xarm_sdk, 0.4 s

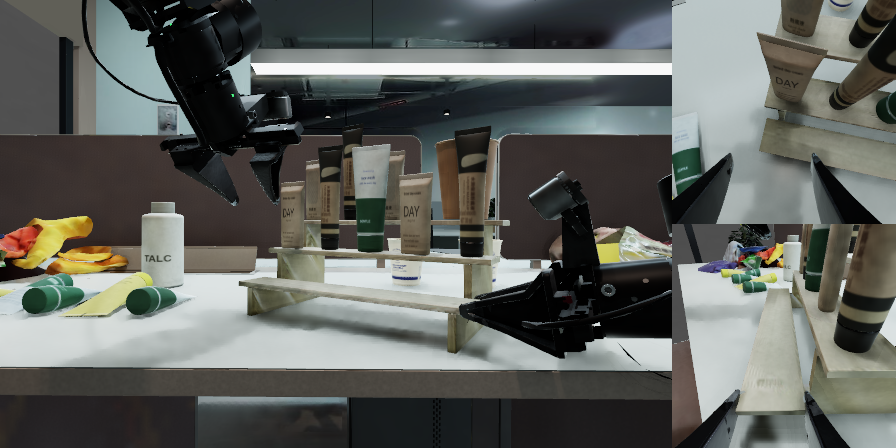R 317 -134 39, 54 83 -17, 84 -55 -1, 49. L 432 105 148, 61 -22 -76, -34 -94 0, 55. Camera -38 -5 116, 100 2 0, 2 -100 0
right.set_servo_cartesian([317.2, -134.4, 39.0, -176.9, -80.4, 53.8])
right.set_gripper_position(473)
left.set_servo_cartesian([431.7, 105.3, 147.9, -179.8, -40.3, -19.8])
left.set_gripper_position(537)

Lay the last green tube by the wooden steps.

right.set_servo_cartesian([317.2, -134.4, 39.0, -176.6, -80.4, 53.4])
right.set_gripper_position(403)
left.set_servo_cartesian([409.9, 54.5, 185.3, -179.9, -53.8, -26.5])
left.set_gripper_position(538)
